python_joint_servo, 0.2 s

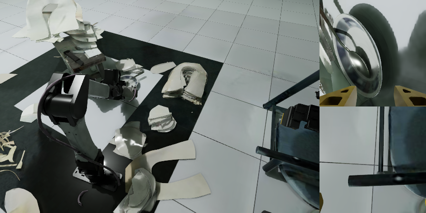R joints -4 73 95 -84 1 2, 259 -330 299, 46 -5 -89, -10 -99 0, 93. L joints 12 100 50 9 1 91, 440 402 63, 73 15 -67, -66 -11 -75, 33. Camera -116 -7 701, 61 21 -77, 32 -95 -1
right.servo_j([-0.074, 1.278, 1.654, -1.472, 0.020, 0.028])
right.gripper.move(0.093)
left.servo_j([0.204, 1.752, 0.871, 0.148, 0.011, 1.589])
left.gripper.move(0.033)

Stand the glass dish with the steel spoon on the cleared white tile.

left.servo_j([0.210, 1.508, 0.817, -0.050, 0.039, 1.595])
left.gripper.move(0.074)
